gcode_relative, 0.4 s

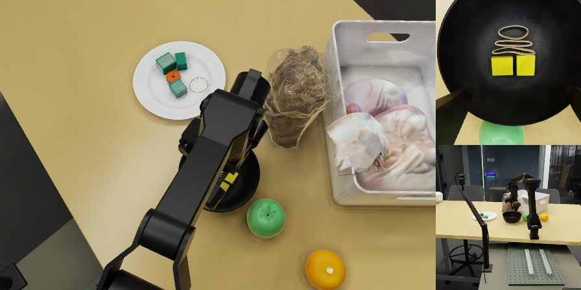R 303 138 107, 1 0 -100, 97 25 1, 86. Camera 151 2 764, 25 27 -93, 75 -66 1

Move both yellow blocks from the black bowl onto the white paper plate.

G91 G1 X-0.6 Y-0.4 Z-20.8 A0.1 B0.0 C0.7 S77.3
